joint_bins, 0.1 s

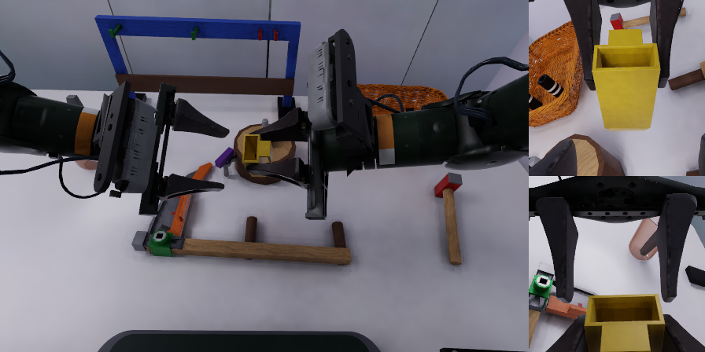R joints 23 94 -30 -71 -55 3, 238 -21 187, 21 91 -35, 90 -4 43, 36. L joints -15 96 -33 80 -57 -4, 244 37 169, 14 -91 -38, -91 4 -42, 69. Camera -19 -18 439, 65 -3 -76, 0 -100 3

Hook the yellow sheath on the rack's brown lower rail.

128 128 127 127 129 130 0 128 128 128 128 128 128 178
